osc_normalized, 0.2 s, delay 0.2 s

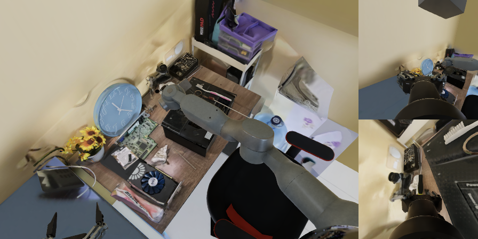R 861 -163 21, 63 -20 -75, -78 -23 -58, 38. L 415 322 341, 93 -25 -27, -27 -96 -1, 101. Camera 152 172 994, 47 -27 -84, -50 -87 0

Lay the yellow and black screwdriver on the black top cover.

[0.001, 0.001, -0.007, -0.001, -0.005, 0.000, 0.80, 0.000, 0.000, 0.000, 0.000, 0.000, 0.000, -1.00]
